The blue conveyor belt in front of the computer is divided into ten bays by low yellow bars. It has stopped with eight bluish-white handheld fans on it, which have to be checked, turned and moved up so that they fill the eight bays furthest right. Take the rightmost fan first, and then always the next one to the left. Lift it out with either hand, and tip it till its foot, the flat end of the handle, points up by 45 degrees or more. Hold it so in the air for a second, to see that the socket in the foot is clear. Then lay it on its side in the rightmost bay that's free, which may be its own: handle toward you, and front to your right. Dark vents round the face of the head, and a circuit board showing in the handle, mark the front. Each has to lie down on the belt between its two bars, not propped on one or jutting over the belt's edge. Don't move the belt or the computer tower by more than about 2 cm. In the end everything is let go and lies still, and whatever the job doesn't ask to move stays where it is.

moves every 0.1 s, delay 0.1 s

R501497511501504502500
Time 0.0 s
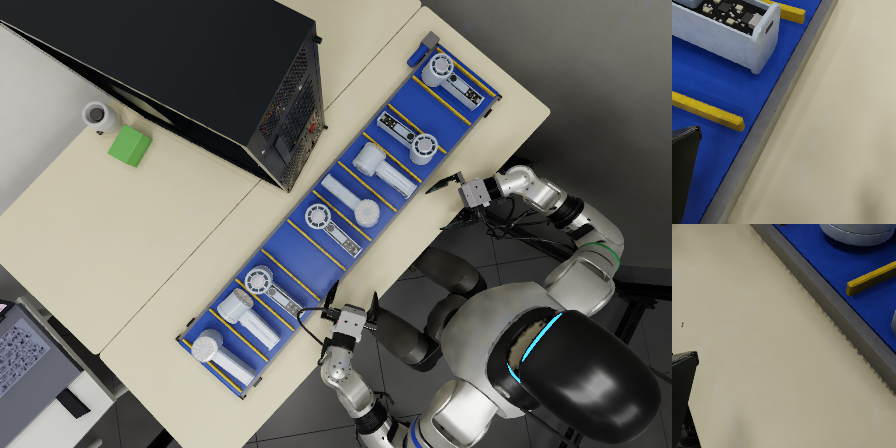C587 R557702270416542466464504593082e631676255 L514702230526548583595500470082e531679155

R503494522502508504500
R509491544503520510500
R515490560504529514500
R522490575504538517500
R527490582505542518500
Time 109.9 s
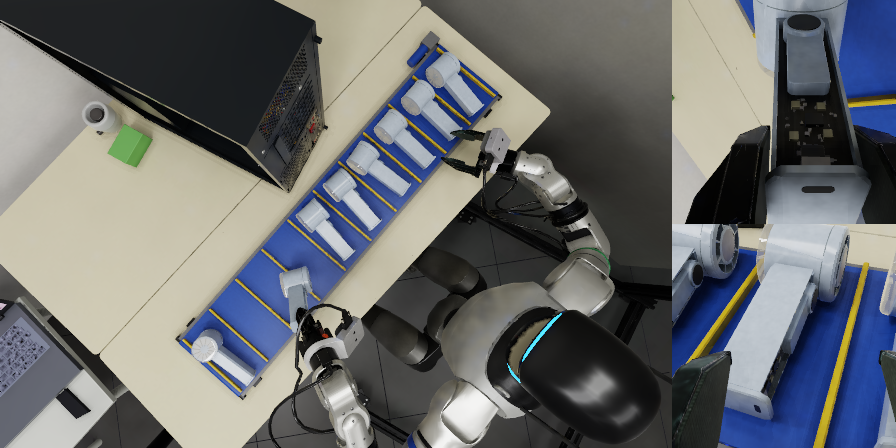C587 R563696306411531534537502593056e629681251 L486679219461578549521560422029e519650153

L493490501502498503490
L493489501503499503490
L493490501503499503490
L494490501503499503490
L496495501
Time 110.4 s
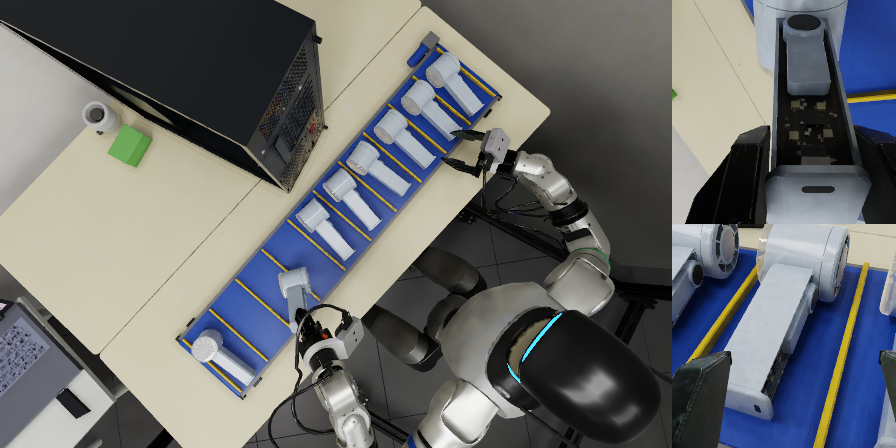C587 R563696306411531534537502593056e629681251 L485678219460577550520560423029e519650153

L497496500
L498498500
hold
hold
hold
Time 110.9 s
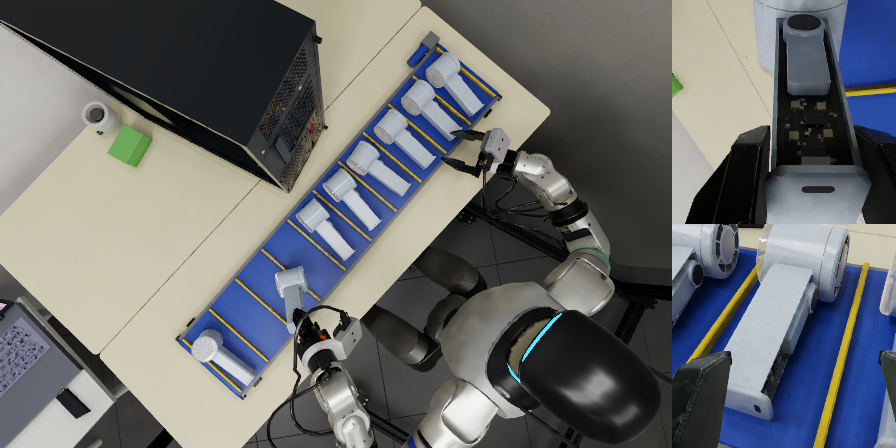C587 R563696306411531534537502593056e629681251 L484677219459576550520562424029e520651153

hold
L500504504504500502490
L500507507509500505490
L501514511519498510490
L502519513527497514490
L504523517532493516490
L505524521533490517490
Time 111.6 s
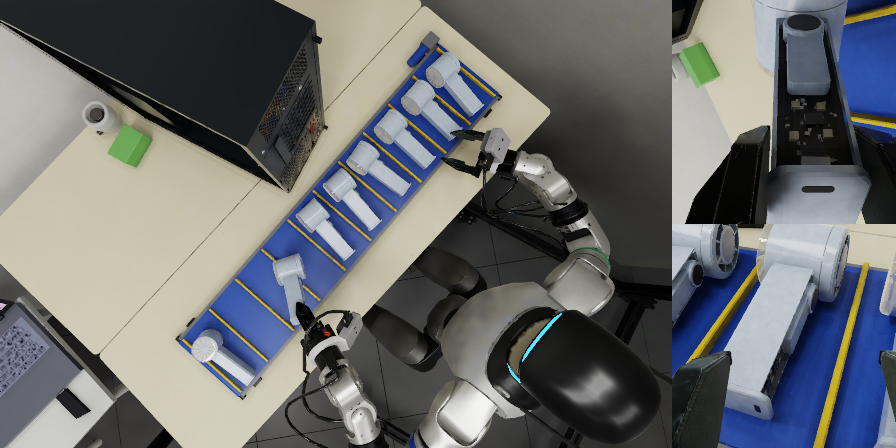C587 R563696306411531534537502593056e629681251 L484683223450556566517581444029e525662151

L511526525530485515490
L515528527526481513490
L518526526519479511490
L519523525514479509490
L516517519508485507490
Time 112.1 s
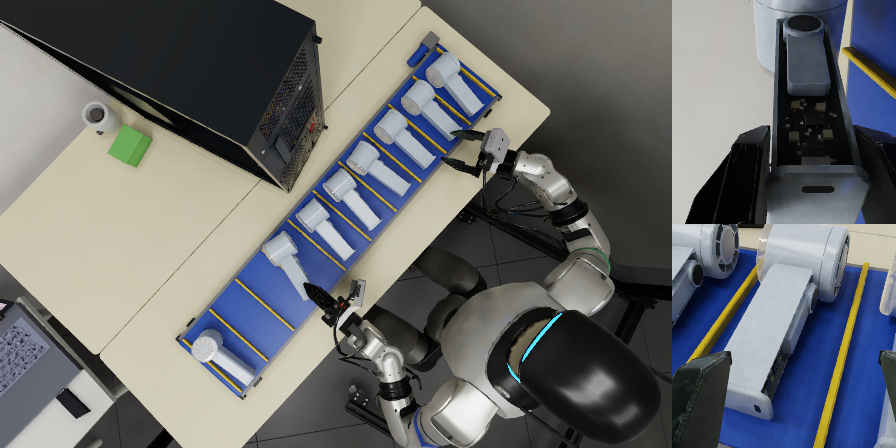C587 R563696306411531534537502593056e629681251 L487696233423517562512598487029e538688163

L513513514504490506490
L510505508501496505490
L509499507502500503490
L508493506502502502490
L508493507503503501490
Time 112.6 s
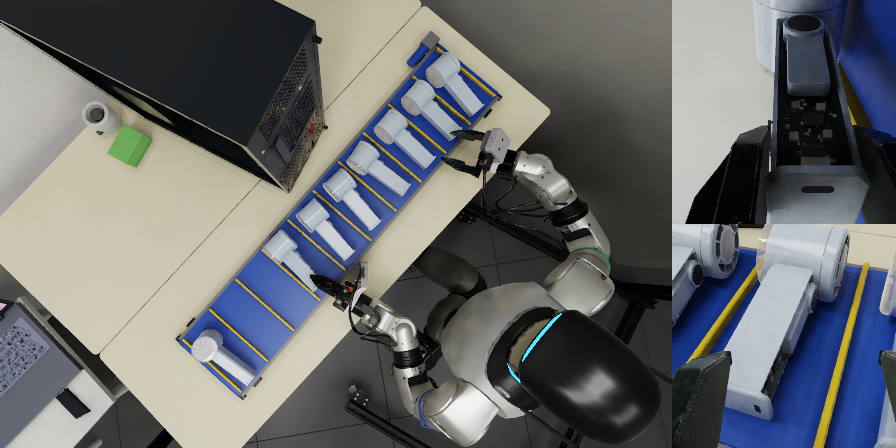C587 R563696306411531534537502593056e629681251 L489702236414511550508599492029e545695173

L508493507502503501490
L508493507503503501490
L507494506502502501490
L504496504
L502498502
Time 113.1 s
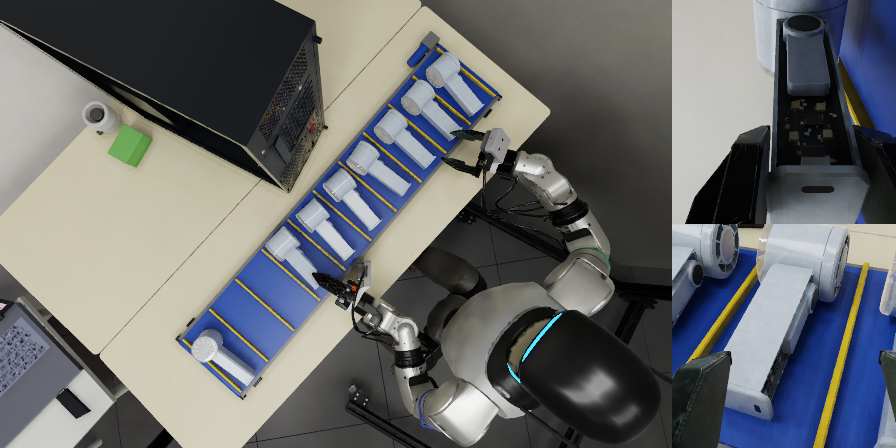C587 R563696306411531534537502593056e629681251 L490701237415510552507600493029e545695173

hold
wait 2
L500503500501501500490
L499507499
L499511499
L498514498
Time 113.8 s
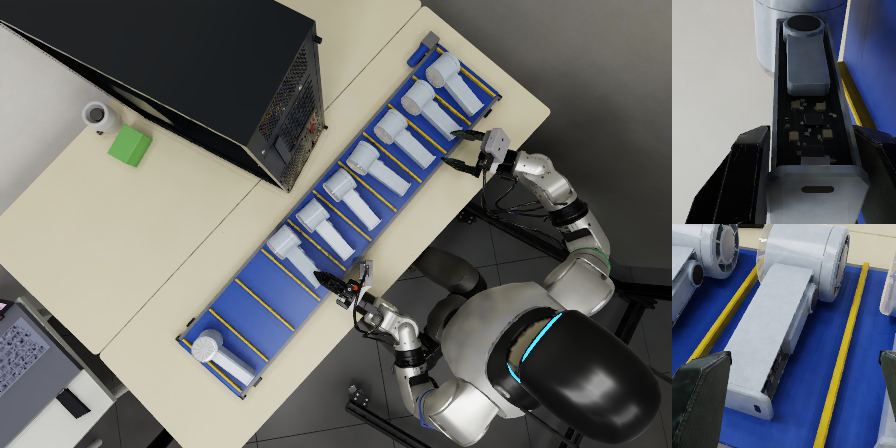C587 R563696306411531534537502593056e629681251 L491701238416508553506600495029e546695173

L499511498500500499515
L499508499500500499515
L504506494500500498511
L508506490499501498500
L516504483499502498500
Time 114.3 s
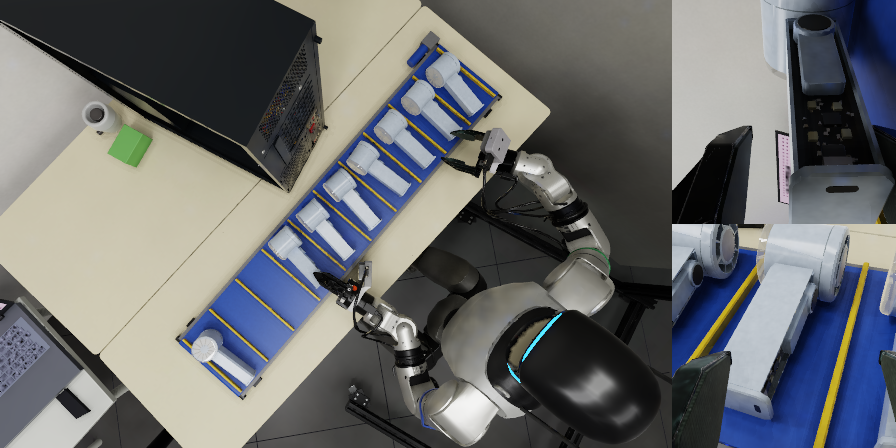C587 R563696306411531534537502593056e629681251 L491703237416507553506600495043e547694172

L521503480499504499500
L520502482500504499500
L516500487500504500500
L505496489501501496515
L497493487501499491515
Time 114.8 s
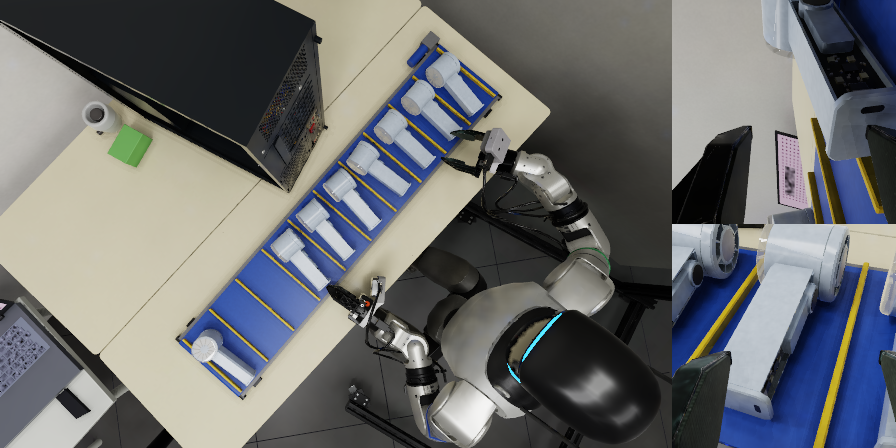C587 R563696306411531534537502593056e629681251 L498703229418507557505600495046e551691163

L480491478504494480508
L468490468507490471500
L458493461513486464500
L454496458518483462500
L452499457523481463500
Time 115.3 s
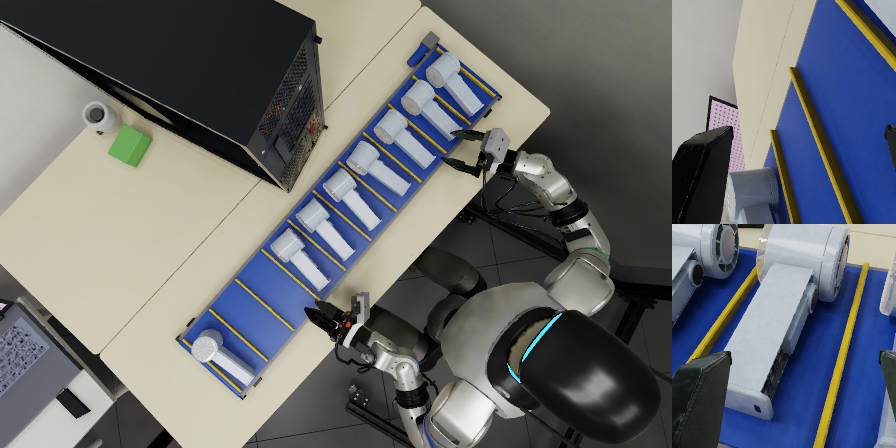C587 R563696306411531534537502593056e629681251 L486697218418529549538592509057e546688159

L453501456526480464500
L456504454528481466500
L458507453530481466500
L461507451533482468500
L464507450535483469500
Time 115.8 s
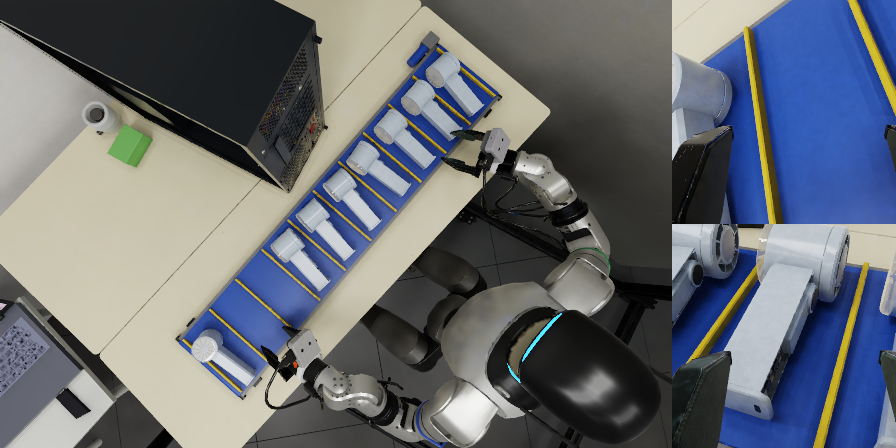C587 R563696306411531534537502593056e629681251 L467697202425550543566552554057e537688162

L471506449533486473500
L476504450531488476500
L485503459522493485500
L491501467514496492500
L497499482507499497500
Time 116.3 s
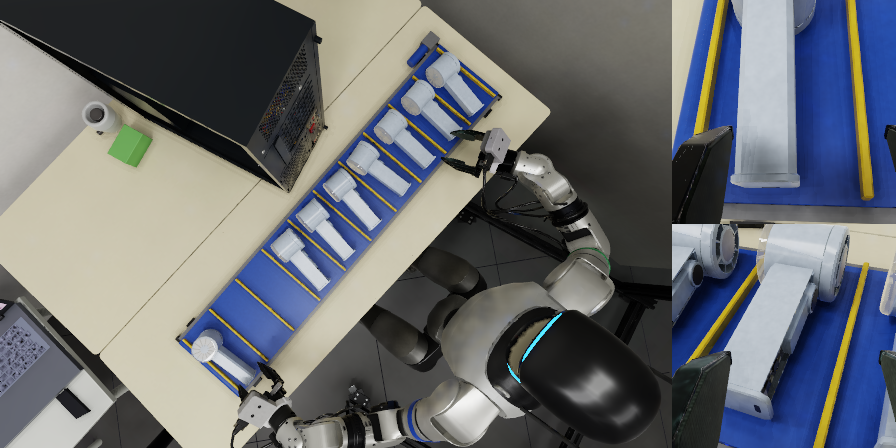C587 R563696306411531534537502593056e629681251 L455700182434556551563503578057e528683163

L498496491504500499500
L499495497
L499494498
L499494498
L499494498
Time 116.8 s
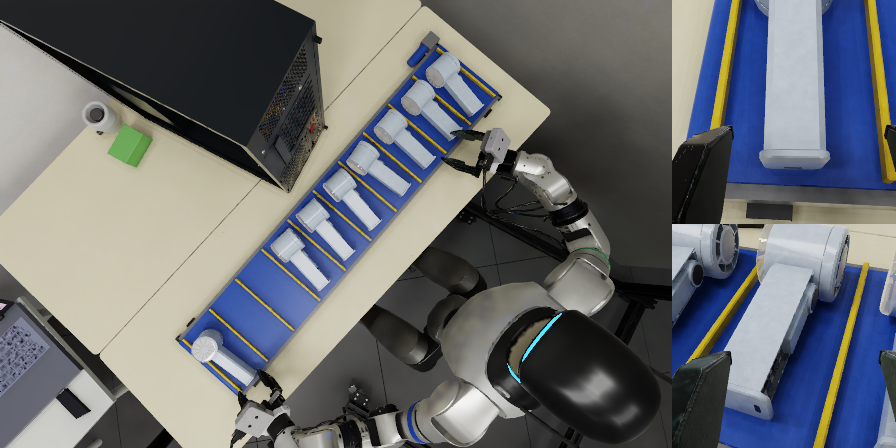C587 R563696306411531534537502593056e629681251 L455700179435556552562499578057e527682162

L500496498
L500498499
hold
hold
hold
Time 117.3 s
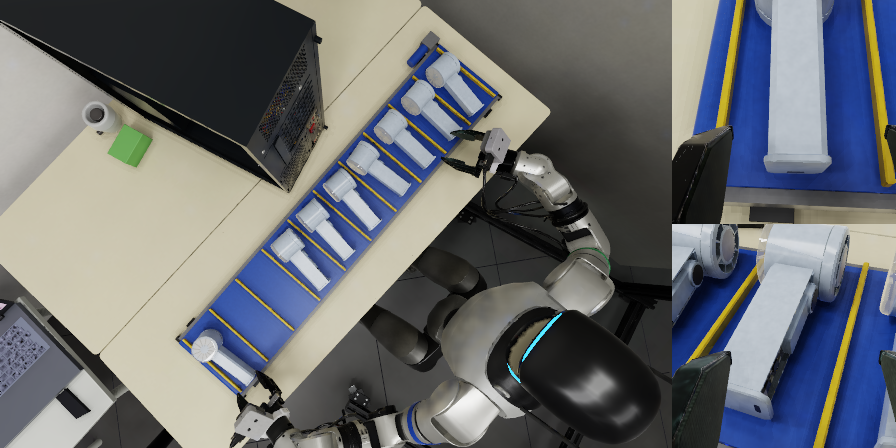C587 R563696306411531534537502593056e629681251 L454699179435555553562498578057e527681161

L497504502
L494508504500500501500
L489517508500500502500
L485524510
L487524510499500501490
L491521508498500500490
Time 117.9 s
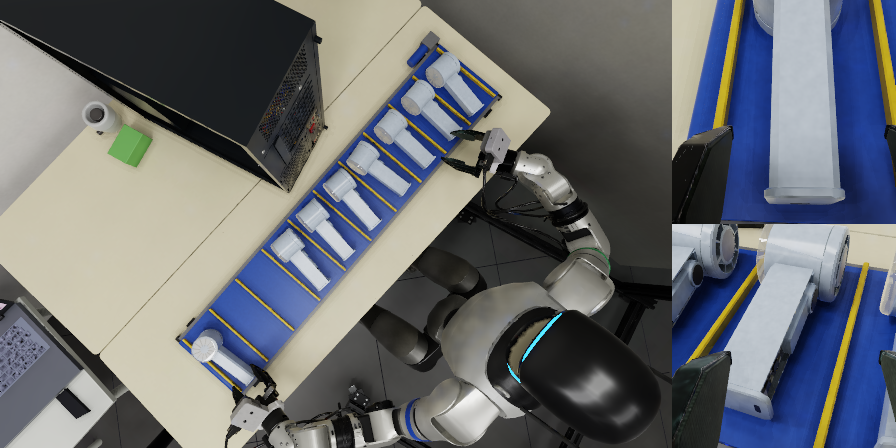C587 R563696306411531534537502593056e629681251 L450704182434552554562498578056e525682164

L496513505498500500462
L499508504499500500467
L500504503499500500481
L500503502499500500487
L500504502499500499487
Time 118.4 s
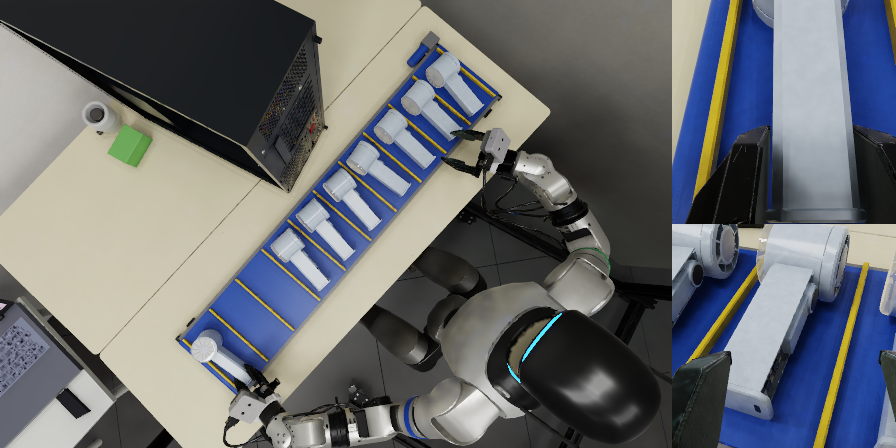C587 R563696306411531534537502593056e629681251 L449707183434552554562499578029e524682166

L500503502499500499487
L502495501497502500490
L503487500495503500490
L504476494483511503490
L502467489473518506490
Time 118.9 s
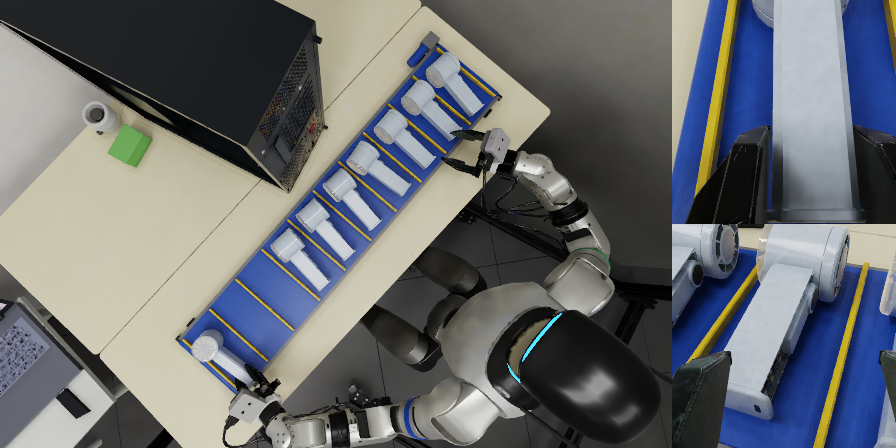C587 R563696306411531534537502593056e629681251 L449706182435556552564503577029e524680165

L501462490464524509490
L503464494461526508490
L505466497460527508490
L506466499459527507490
L508467503459527506490
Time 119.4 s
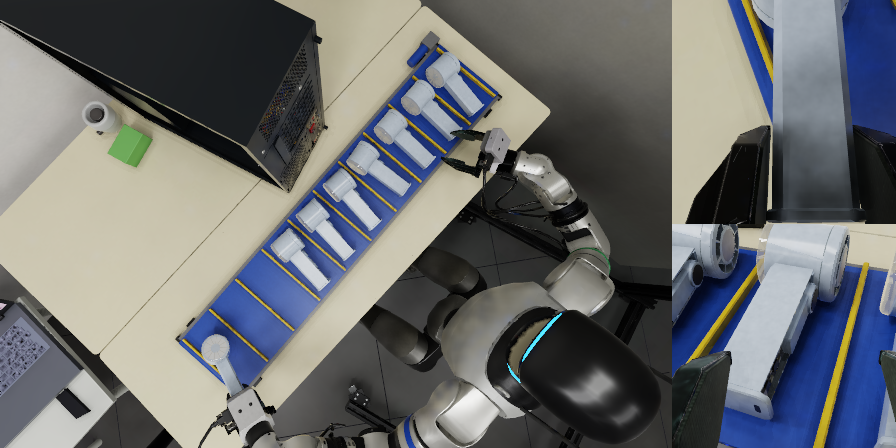C587 R563696306411531534537502593056e629681251 L451691178445575537583543536029e520667157

L509467505459527506490
L512471508461526504490
L512473510464524504490
L511480509473518503490
L509485507480513502490e500472501
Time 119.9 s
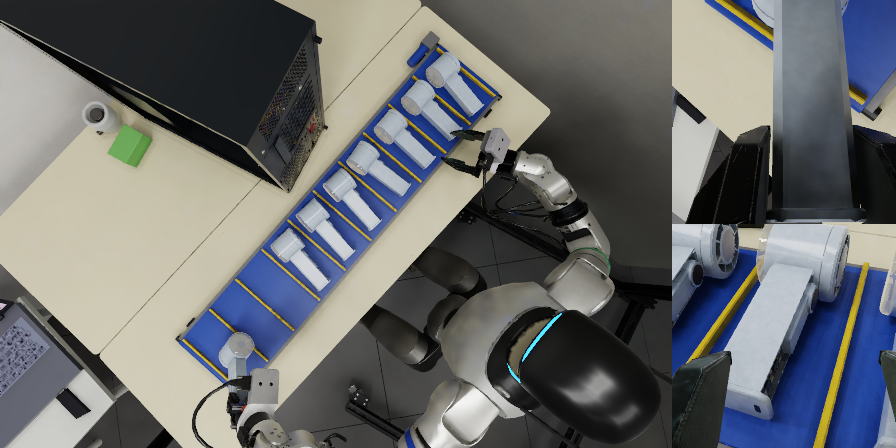C587 R563696306411531534537502593056e629681251 L456679181450586510581551471029e518652155

L504490503490506501490e501480500
L501493502497502501490
L499496501
L497492500502499503490
L496491500502499503490
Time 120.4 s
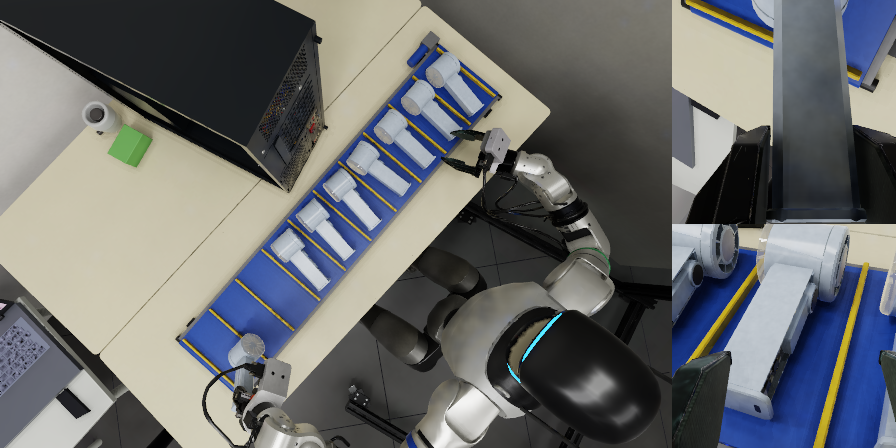C587 R563696306411531534537502593056e629681251 L458678182451587502578545455029e518647155

L496490500503499503490
L497493499
L498495499
L499498500
hold
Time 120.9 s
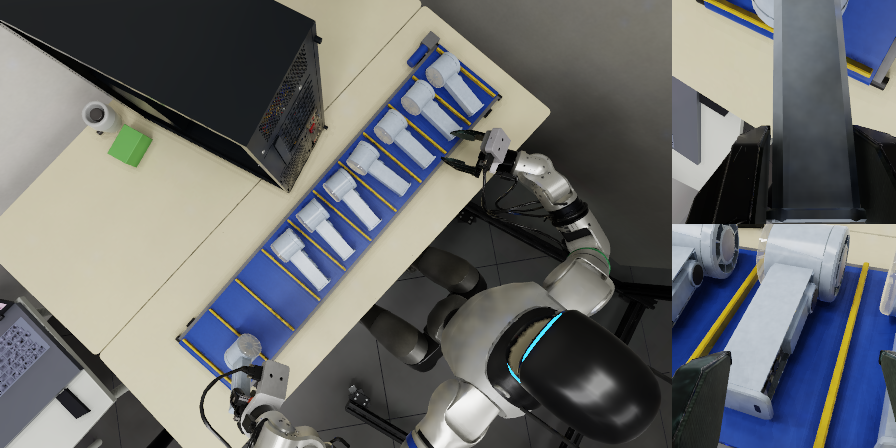C587 R563696306411531534537502593056e629681251 L457676183449586504577548457029e518646155

hold
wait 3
L501503503504496497490
L502505506509492495490
L505510509519485490490
L508518510526481485490
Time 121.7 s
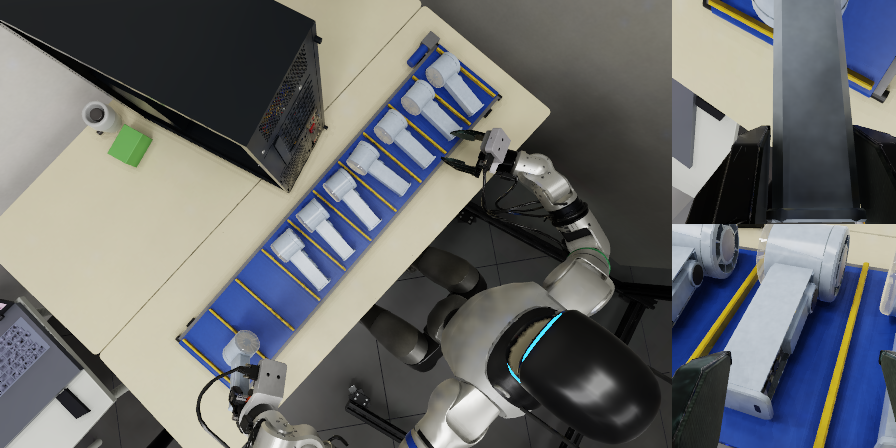C587 R563696306411531534537502593056e629681251 L457676184450587508580549465029e517647156

L511522513532478480490e498513502
L511522515536477479490e499515501
L511522517538477478490
L512523519540478477490
L512521520539480476490
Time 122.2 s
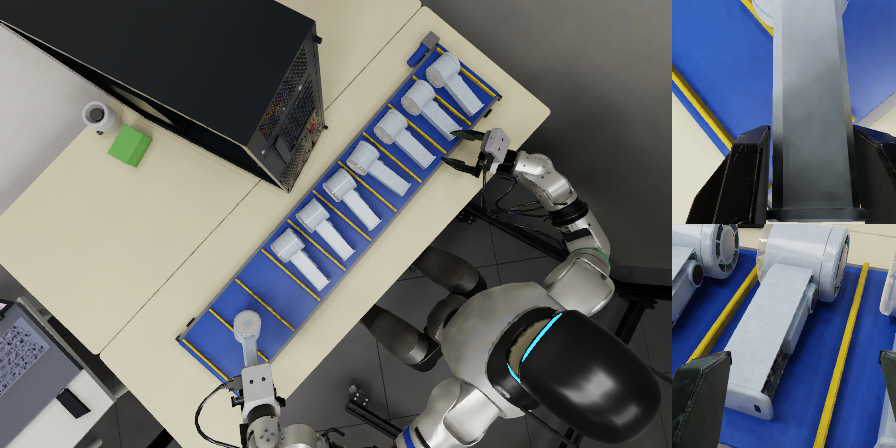C587 R563696306411531534537502593056e629681251 L462686190469587539595526516029e516655157

L512520522539482475490
L512519524539484474490
L513517527539486473490
L513515529538488472490
L514513530537489470490
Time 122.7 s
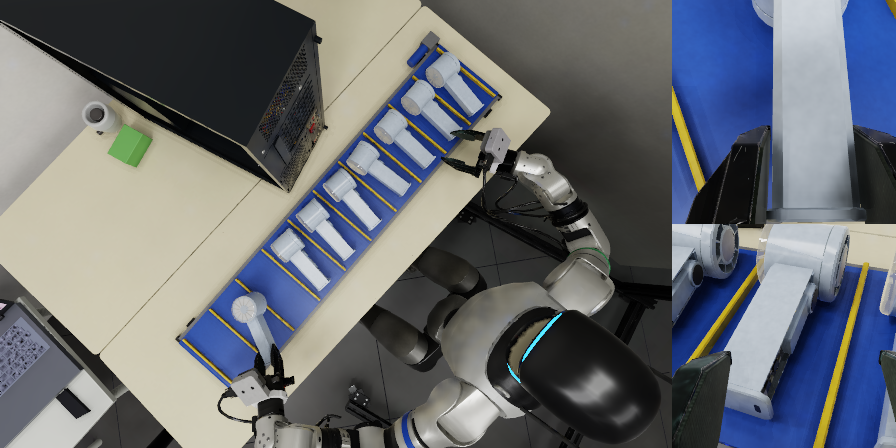C587 R563696306411531534537502593056e629681251 L466696200483562577585470543029e518669161

L516509531536491468490
L517507532535492466490
L516502532532492463490
L516499531529493460490e496506516
L514495527523493460490e496503513
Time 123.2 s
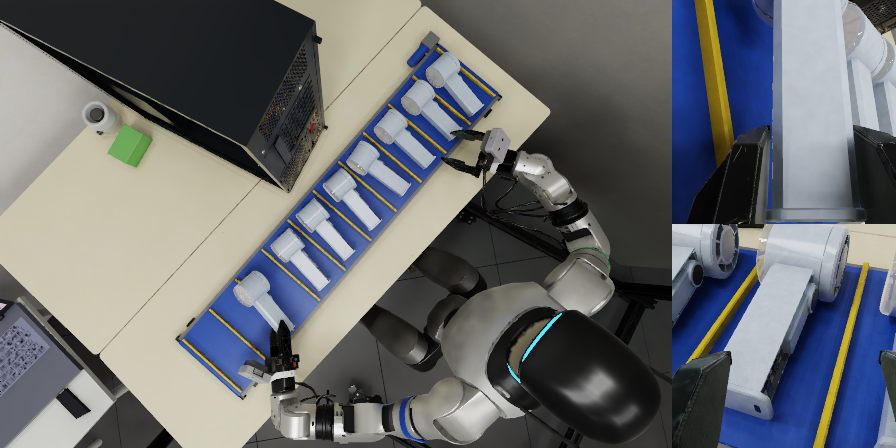C587 R563696306411531534537502593056e629681251 L472701212488525596547416527029e518677169

L514494525518494460490
L512495521513496469490
L508496515509498479490
L507501509504500488490
L505498506503501495490
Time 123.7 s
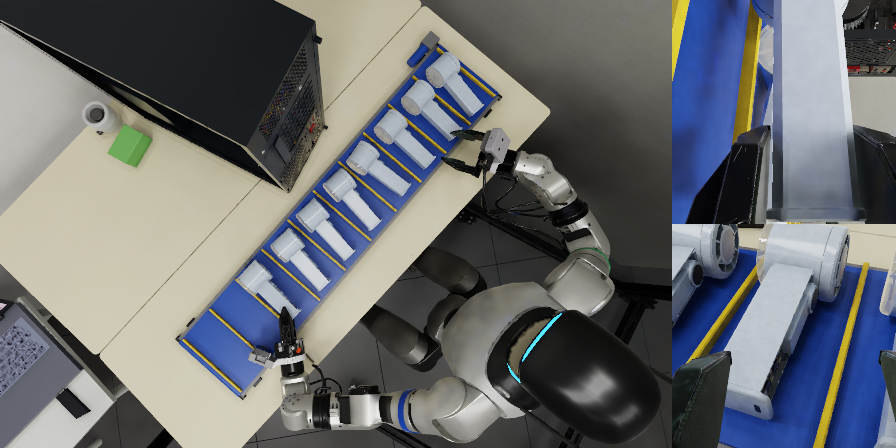C587 R563696306411531534537502593056e629681251 L474701219484512598501401512029e517678173

L506500505502502498490
L506500506501502499490
L506500506501503499490
L506500505502503499490
L505501504
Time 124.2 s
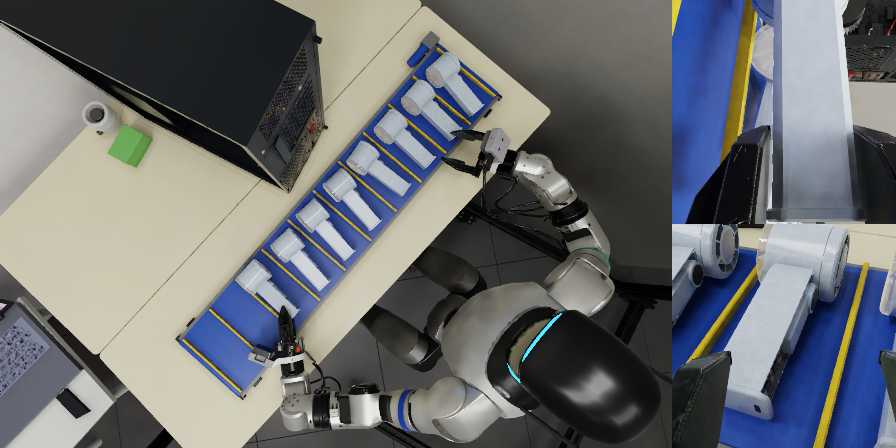C587 R563696306411531534537502593056e629681251 L475700220484511598499401511029e517678174

L503501503
L503502502
L502502502
L502502501
L502502501
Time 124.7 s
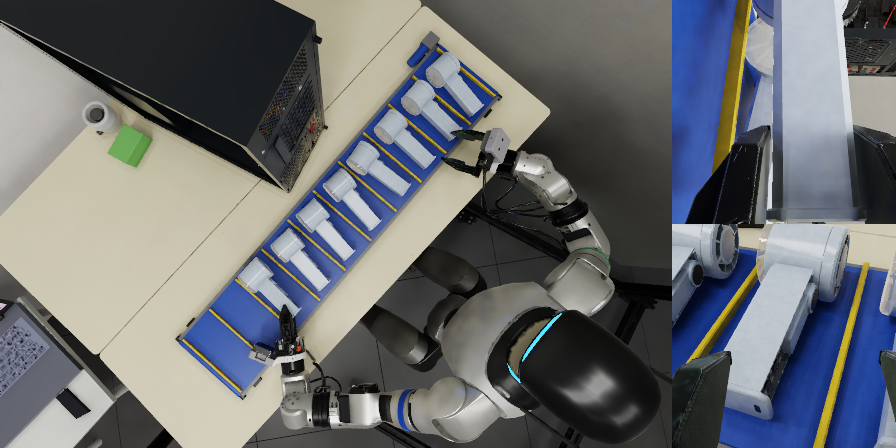C587 R563696306411531534537502593056e629681251 L475700220486510598499401510029e516678174

hold
L501502500
L501502500
hold
hold
L501502500
